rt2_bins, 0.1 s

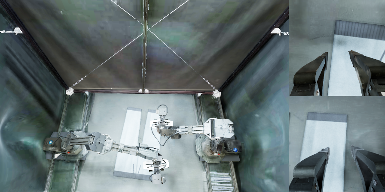R 170 -119 79, 60 -2 -80, -2 -100 2, 37. L -151 -88 59, -29 -10 -95, -7 99 -8, 37. Camera -225 13 1247, 45 -1 -89, 1 -100 2

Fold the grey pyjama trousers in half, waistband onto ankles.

0 131 127 127 129 128 125 103 129 127 128 129 129 126 102
